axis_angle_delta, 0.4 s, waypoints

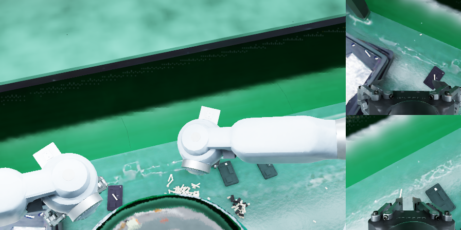R 441 -161 31, 27 -12 -96, -44 -90 -1, 20. L 354 156 122, 22 12 -97, 46 -89 0, 101. Camera 14 3 1021, 51 -10 -85, -20 -98 0

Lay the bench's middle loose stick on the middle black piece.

right position: 1.3 1.6 -0.5; rotation: 0.04 0.24 -0.97 8.8; gripper: 1.9
left gripper: 10.3
